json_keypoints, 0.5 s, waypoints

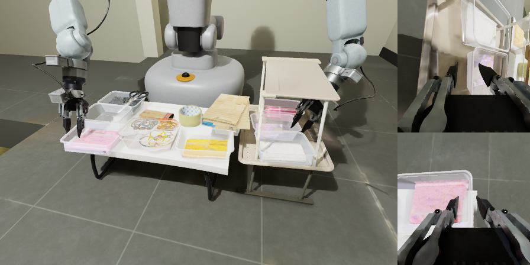R 619 -250 33, 50 5 -86, 6 -100 -2, 40. L 372 509 1, 45 -43 -78, 12 -84 53, 46. Camera 1086 309 450, -79 -20 -58, -24 97 -1
{"right": {"points": [558.4, -255.7, 136.8, 617.2, -220.3, 33.9, 620.8, -280.2, 32.9]}, "left": {"points": [317.5, 561.0, 94.4, 375.5, 481.3, 18.3, 367.5, 536.7, -17.0]}}

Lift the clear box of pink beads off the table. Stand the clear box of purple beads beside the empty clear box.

{"right": {"points": [561.9, -257.6, 128.1, 621.3, -242.6, 24.4, 622.6, -262.6, 24.1]}, "left": {"points": [322.4, 557.9, 87.7, 377.4, 497.6, -0.8, 375.1, 514.4, -11.4]}}
